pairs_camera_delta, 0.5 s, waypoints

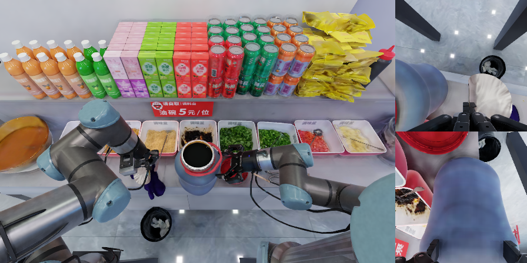R 80 133 728, -80 21 56, -17 82 -55, 88. L -178 128 671, 17 55 82, -97 23 4, 2. Camera 882, 0 -55 -83

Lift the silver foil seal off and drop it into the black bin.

R: rotation rx=-0.1 ry=+0.0 rz=+0.0 | L: position x=-102 y=+142 z=+84 rotation rx=-8.7 ry=-1.5 rz=+13.3 grip=-2
